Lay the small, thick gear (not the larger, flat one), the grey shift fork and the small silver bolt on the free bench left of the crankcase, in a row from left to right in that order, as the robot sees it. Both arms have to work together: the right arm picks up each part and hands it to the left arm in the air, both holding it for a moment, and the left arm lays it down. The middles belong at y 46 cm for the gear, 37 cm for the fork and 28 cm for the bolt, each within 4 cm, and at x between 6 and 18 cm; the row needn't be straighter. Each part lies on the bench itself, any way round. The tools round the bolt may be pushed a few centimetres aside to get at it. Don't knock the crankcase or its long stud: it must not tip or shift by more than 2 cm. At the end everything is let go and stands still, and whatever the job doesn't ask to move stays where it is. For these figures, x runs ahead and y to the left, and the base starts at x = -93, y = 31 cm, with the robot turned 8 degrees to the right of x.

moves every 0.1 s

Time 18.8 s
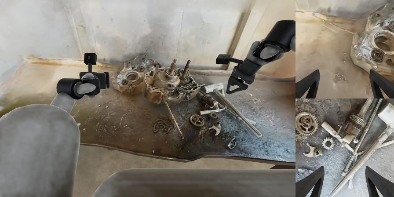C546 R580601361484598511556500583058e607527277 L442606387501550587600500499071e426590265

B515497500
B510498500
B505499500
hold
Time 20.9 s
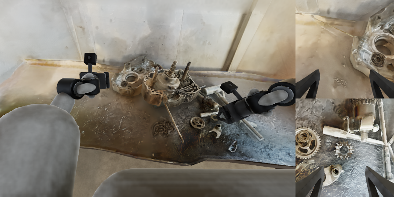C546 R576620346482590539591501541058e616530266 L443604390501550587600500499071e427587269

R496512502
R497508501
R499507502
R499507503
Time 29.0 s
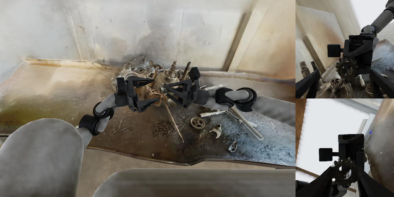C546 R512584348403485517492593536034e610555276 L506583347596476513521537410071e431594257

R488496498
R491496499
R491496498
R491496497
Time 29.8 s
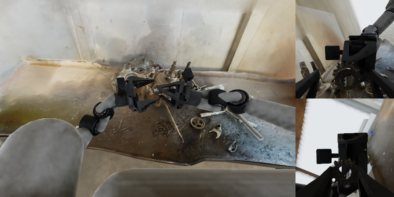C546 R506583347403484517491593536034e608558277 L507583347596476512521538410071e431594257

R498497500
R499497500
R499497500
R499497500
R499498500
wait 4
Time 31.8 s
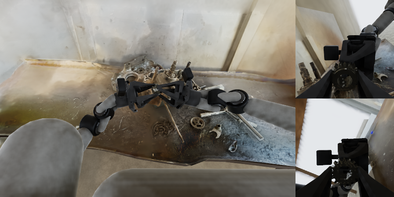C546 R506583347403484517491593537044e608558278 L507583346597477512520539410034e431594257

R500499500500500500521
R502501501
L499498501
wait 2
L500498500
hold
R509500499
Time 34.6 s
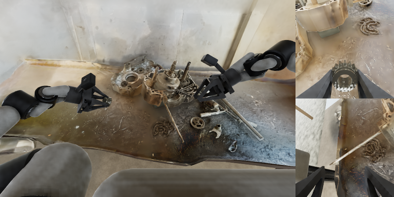C546 R541589341419552472508557582056e613535277 L459603351579557523516518403034e406561250

R515499498511489488500 L470516499491498518490
R515501497511489488500e502492496 L468516500491497518490
R515502497510489488500e502493496 L467516501491497519490
R514501498510489489500 L468514501491497519490
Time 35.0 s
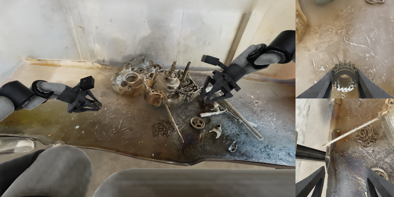C546 R547590340434569470504542590056e613532275 L447611351562576519517510402034e404554253

R514503497510489489500 L468512501491497518490
R513503496511488488500 L467511503492498518490
R514505496511488488500 L469512503491498519490
R514506496510489488500 L471513502492497519490
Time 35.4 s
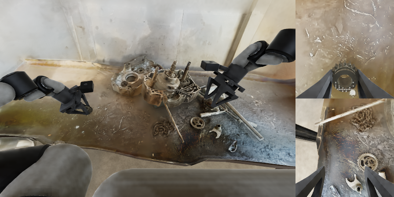C546 R552592340449582473496529595056e614529274 L437617351544589511519503402034e403543260

R516509495510489489500 L474514504494497516490e507461530
R516511494510488489500 L476522503496498512490
R517515495510488489500 L485533498496499506490
R515517495510488489500 L494536496497500502490
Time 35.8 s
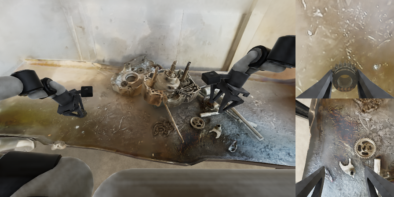C546 R559598338470593479482516597056e615526270 L428626353529595507524500403034e407534270

R514518495510488489500 L499528497
R512521493510488489500 L500520499
R511520494510488490500 L500508502e505494511
R510519494510488490500 L500501503e504490509
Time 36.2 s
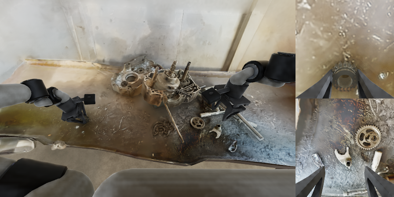C546 R564606336489599490467505594056e615526268 L428634352529596506523499403034e408535275

R510519495510489490500 L499497502
R508519494509489490500 L499497502
R505521496505493495500 L499497501
R502521497 L499497502
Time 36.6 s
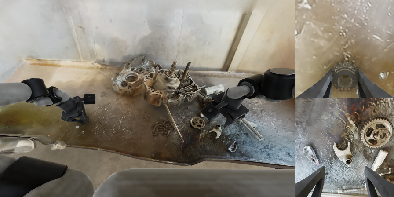C546 R567614334500600500456500590056e616528266 L428634352528596506523499403034e409534276

R503519498e497503504 L500498501e503490506
R502517498e497501505 Le504490507
R500508502 L500498501
R500503507
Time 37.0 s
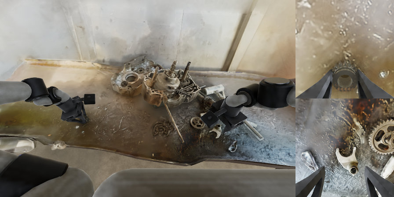C546 R568621333499600499456501590056e615529267 L427634352528596506523499403034e410532277

R500505503
R500507501
R499508500
R499509499 Le503492506
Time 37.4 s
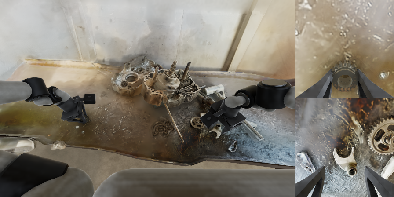C546 R568623334500600500456500590056e615531268 L428634352528596506523500403034e410532277

R499508500 Le504491506
R500505500 L499498501
L499498501
hold
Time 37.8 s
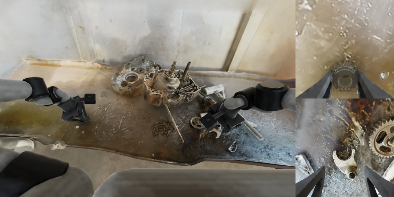C546 R568625334500600499456500590056e615532268 L428634352528596506522500403034e411531278

hold
R499508499500497500500 L499499500500500500535
R498516497500494500500 L499499500501500500535
R497521496499496500500 L500499500501500500530
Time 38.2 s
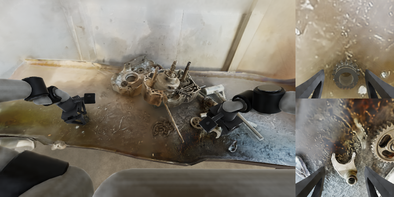C546 R568629333500600500452500588056e615534269 L427633353528596507523500403062e411530278

R498521497 L500500499500500500510
R498515500 L498492498
R499510499 L497484497
R499504500 L495478499
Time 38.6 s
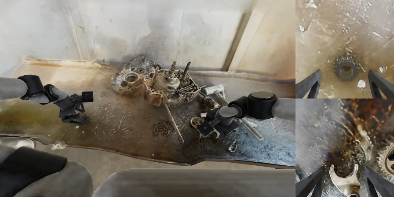C546 R568635333500600499452501588056e614538271 L426630352528596508523501403067e410528277

L496479499
L496483498e500486496
L498486497e501488497
L500490497
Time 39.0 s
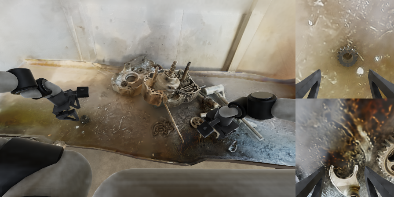C546 R568635333500600499452501587056e614538271 L424623353528596508524502403067e410523275

L502491498
L500494496
L500494496
L501492497
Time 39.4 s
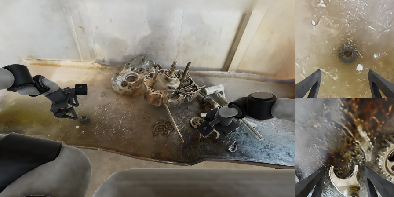C546 R568635333500600499452501587056e614538271 L423621352528596508524502403067e410521274

L501492497
L501494497
L502497497
L503500497
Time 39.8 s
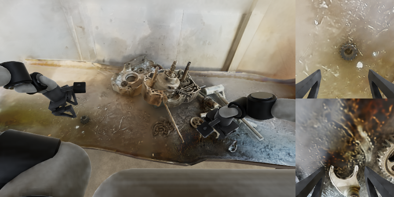C546 R568635333500600499452501587056e614538271 L422619353527596509524502403067e410520274

L503501496
L503501496
L502500498
hold
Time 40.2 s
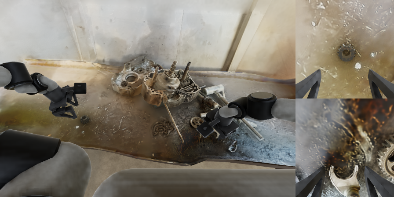C546 R568635333500600499452501587056e614538271 L423619352528596508523501403067e410520274

hold
hold
R500499500501500500460
R500499500501500500460
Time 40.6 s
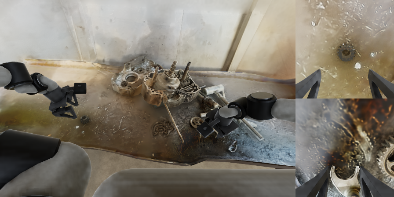C546 R568635333500600500451500587041e614538271 L423619352528596507523501403067e410520274

R500499499500500500460
R500499499500500500460
R500499499500500500460
R500499499500500500460
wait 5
R500491500 L505497500501501497500
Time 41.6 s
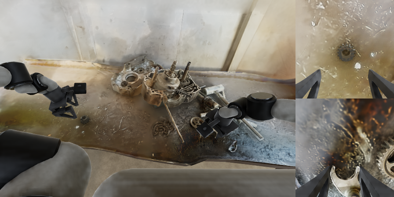C546 R567635333499600500451500587040e614537270 L424619352529596508523501403067e410520273

R500483500 L510495500502501495500
R500471502 L517492499504502491500
R501462505 L522489500505502489500
R498458507499501504490 L527486502507502487500
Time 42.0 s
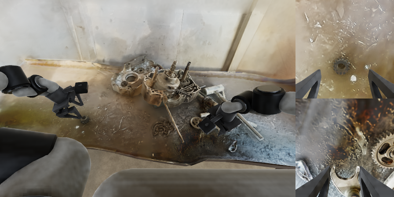C546 R566625332498600499451500587040e615532268 L431617350541591510519502402067e408521270

R496458509497502509490 L530484503508502485500
R498471507498501506490 L520488503506501489500
R497472507497501507490 L519488504506501490500
R493467506495501512490 L524486504507501487500
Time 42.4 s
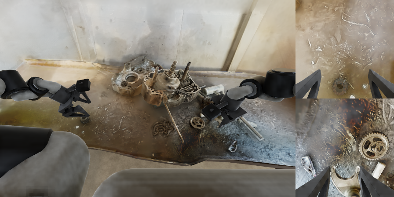C546 R563614334484598493453498588040e615527267 L441612350556582514515506401067e407523268

R497468510498501509490 L522488502506500488500
R498468510498502508490 L521488502506500489500
R492465507495501512490 L524486503507501487500
R494468509497501510490 L522487504506501488500
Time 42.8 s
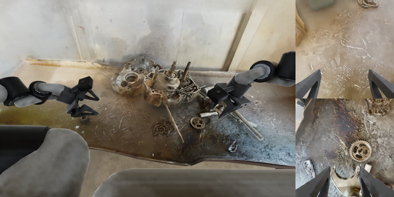C546 R560602336469594489455496589040e615523266 L450608349569570518514512402067e406526266

R495466510498501509490 L521489502505500488500
R492464508495501512490 L525487501506501487500
R494466510497501510490 L522490501505501488500
R489468510497501511490 L523490501505501487500
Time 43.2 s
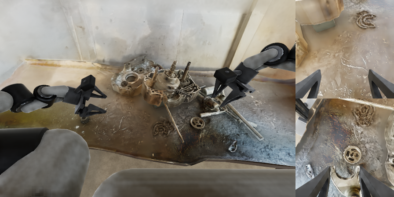C546 R557590339455588484459495591040e615522266 L459604349580557520513516402067e404533263

R481467507495501514490 L528485502506501485500
R487474508498501510490 L522489500504501488500
R487481507498500511490 L522489499505501487500
R483483506496501515490 L528487499506502485500
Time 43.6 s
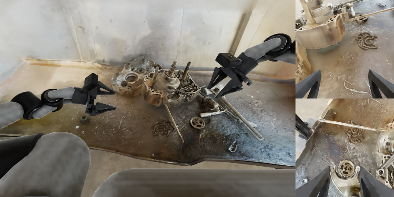C546 R552583341443580481461493592040e615522268 L467600350588542522513521403067e403545259

R480484506495501517490 L534485498507503482500
R479488505494501517490 L534485500507503482500
R478490505494501517490 L533481503508503482500
R477491505494501517490 L532479503509502482500
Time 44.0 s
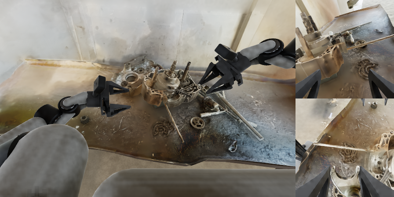C546 R544579342425562477466493594040e614528272 L482595347597517518513527405067e409567255

R476492505495501517490 L530482503508502482500
R475492506495502518490 L531484501508503483500
R475492507495502518490 L530483502508502483500
R475492507495502518490 L530483502508502483500
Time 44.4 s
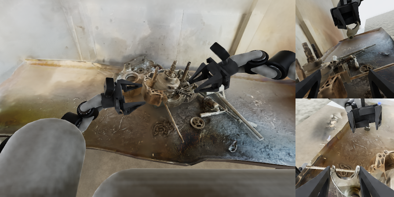C546 R534578343412540474469494595040e613536276 L495588347598491515517534407067e418582257

R476492507495502518490 L526486502506502485500
R476492506495502518490 L523488502505502487500
R478492506495503518490 L517490502504502490500
R478492505495503518490 L513493501503501492500
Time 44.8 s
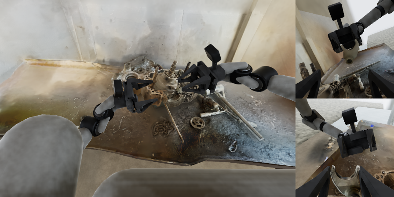C546 R524577345405516474473495596040e611546279 L505583346595472509520537409067e429592260

R473493504496502514490 L506497502502500496500
R469493503498501510490 L502500501
R478492502500501506490e492516505 L499501502
R482494500e495510503
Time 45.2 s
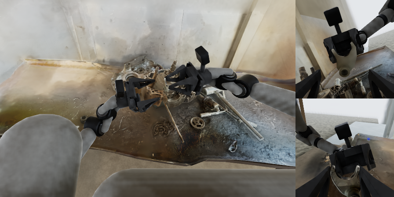C546 R514575345403500476476495597040e607555281 L507582347594468508521538410067e431593260

R483496498 L499501501
R482495497
R484495497
R489495500
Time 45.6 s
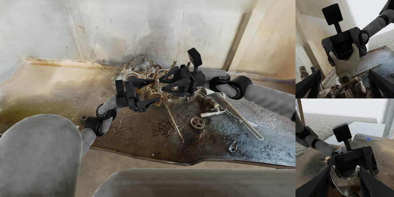C546 R508576344403500477477496597040e606557282 L507582347594468509521538410067e431593260

R491495500
R492495499
R491494499
R491494499
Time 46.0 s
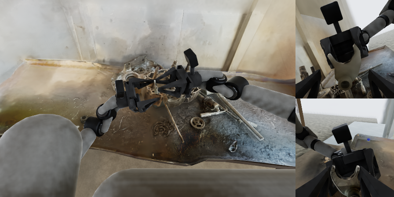C546 R505576344403500477477496597040e605558283 L507583347594468509521538410067e431593260

R491494499
R494494500
R497494501
R498495501
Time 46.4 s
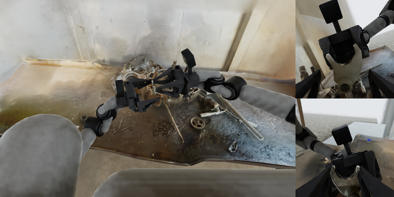C546 R503575343403500477477496597040e604558283 L507583347594468509521538410067e431593260

R498495501
R499496501
R499497501
R500498501
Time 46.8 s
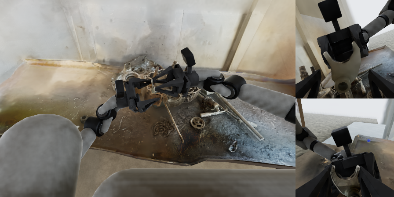C546 R503575343403500477477495597040e604558284 L507583347594468509521538410067e431593260

hold
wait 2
L500499500500500500460
L500499500500500500460
L500499500500500500460
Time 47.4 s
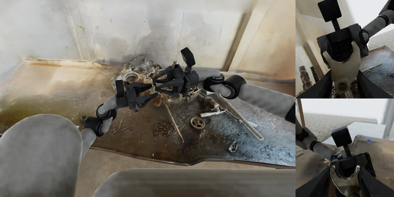C546 R503575343403500477477495597040e604558284 L507583347594468509521538410033e431593260

L500499500500500500468
L500499500500500500468
L500499500500500500468
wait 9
R500498500499500500519
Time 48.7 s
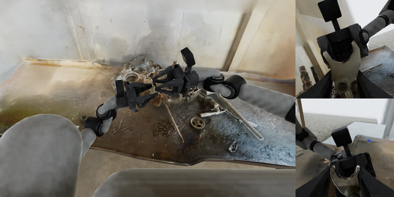C546 R503575343403500477477495597040e604558284 L507583347594468509521538410033e431593260

R500498500499500500519
R500500500500500500517
hold
hold
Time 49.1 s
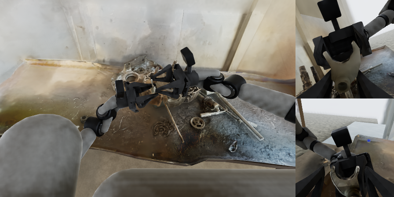C546 R503574343403500477477495597057e604558284 L507583347594468509521538410033e431593260

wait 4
R508499502
R516499504
R528499507 L492502499
R537502509 L484504498
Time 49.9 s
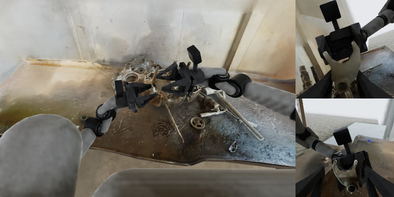C546 R509574345403499476476494597057e606556282 L505583346594468508521538410033e431593260

R526503507 L486504499
R523503506497504495500 L481507501499499502490
R527501505495506492500 L474510500499499503490
R536503508493510487500 L473512502497498509490
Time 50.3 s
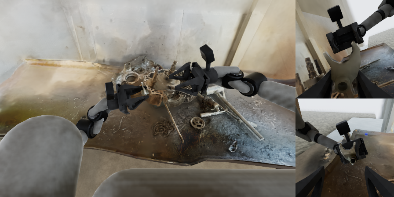C546 R520575347402506482482501598057e610550279 L497587347595472510520538410033e427590259

R535501510493512486500 L482511501494497515490
R535500509493511486500 L485508501493497517490
R536502508493511487500 L484509502493497518490
R537502508493511487500 L483511503493496518490
